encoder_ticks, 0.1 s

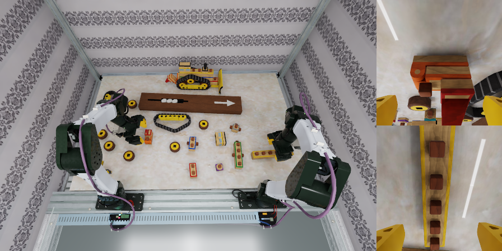R joints -21 80 54 -66 0 62, 198 -380 81, -4 1 -100, -99 -13 4, 65. L joints 2 99 66 -56 27 -88, 300 229 64, -1 -44 -90, 100 -4 1, 77. Camera -102 2 848, 49 1 -87, -1 -100 -1
1805,2956,2664,1293,2049,2756,65,2075,3179,2794,1411,2350,1047,77

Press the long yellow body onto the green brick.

1798,2938,2644,1322,2040,2778,66,2075,3179,2794,1411,2350,1047,77
